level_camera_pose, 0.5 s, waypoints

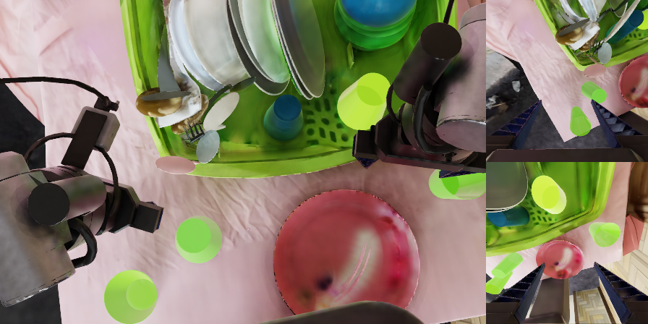R 217 779 138, 0 100 -5, 99 -1 -13, 98. L -173 782 104, 11 96 27, 96 -3 -29, 103. Camera 974, 0 98 18, 100 0 0
R554695285500600495599499487098 L457696276511596527596497471103

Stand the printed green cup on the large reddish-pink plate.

R583705289499597474600500495098 L469703271540584535573494432084
